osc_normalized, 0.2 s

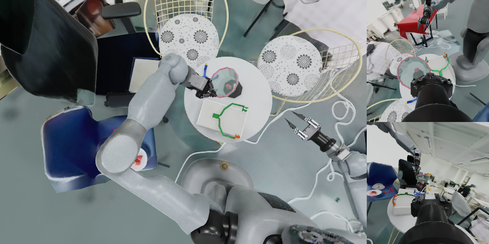R 443 -104 275, 53 82 -20, 83 -46 33, 40. L 475 229 247, 0 -63 -78, -94 27 -22, 4. Camera 221 327 1141, 12 2 -99, 20 -98 0

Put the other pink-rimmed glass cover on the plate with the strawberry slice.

[0.016, 0.134, 0.080, 0.006, -0.122, 0.083, 0.11, -0.056, -0.055, 0.090, -0.133, 0.003, 0.002, 1.00]
